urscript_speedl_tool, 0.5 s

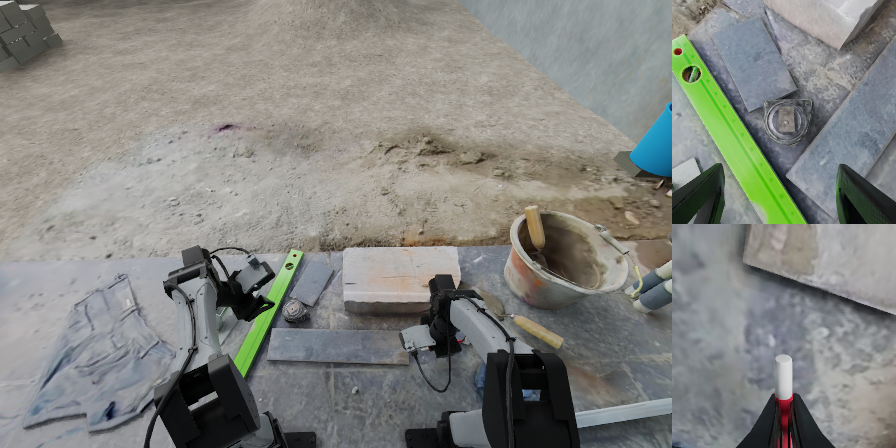R 249 824 266, -1 100 -5, -22 5 98, 8. L -201 683 352, 50 78 37, 61 -2 -79, 64. Camera 868, -1 75 66, 100 2 0

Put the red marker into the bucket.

speedl(in_tool([-0.002, -0.001, -0.001, 0.01, 0.00, -0.01]), a=5) # right
rq_move(255) # right
speedl(in_tool([0.000, 0.000, 0.000, 0.00, 0.00, 0.00]), a=5) # left
rq_move(87) # left
